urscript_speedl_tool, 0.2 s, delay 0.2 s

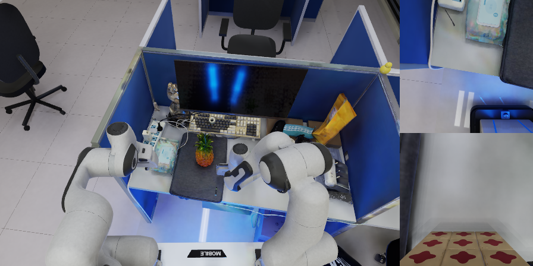R 167 1227 568, 1 100 -1, 100 -1 -3, 78. L -286 921 467, -2 100 -1, 100 2 -2, 78. Camera 1261, -1 82 57, 100 2 0

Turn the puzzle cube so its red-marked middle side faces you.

speedl(in_tool([0.001, 0.003, 0.000, -0.04, -0.01, -0.03]), a=5) # right
rq_move(200) # right
speedl(in_tool([0.000, 0.000, 0.000, 0.00, 0.00, 0.00]), a=5) # left
rq_move(0) # left
